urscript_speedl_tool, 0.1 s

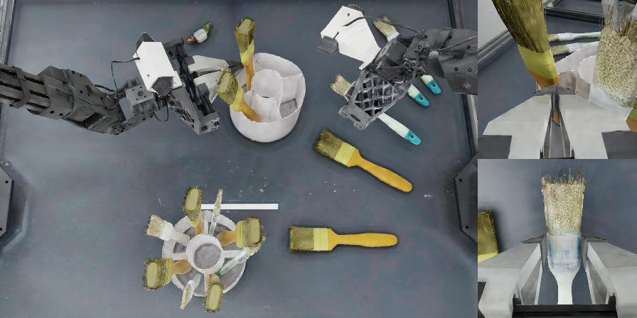R 204 766 334, -15 98 14, 59 -2 81, 25. L -10 712 352, 90 12 42, 42 -1 -91, 0. Camera 822, 0 96 28, 100 0 0

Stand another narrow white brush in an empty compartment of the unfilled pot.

speedl(in_tool([0.091, -0.010, -0.123, -0.03, 0.69, 0.07]), a=5) # right
rq_move(255) # right
speedl(in_tool([0.000, 0.000, 0.000, 0.00, -0.03, 0.01]), a=5) # left
rq_move(255) # left
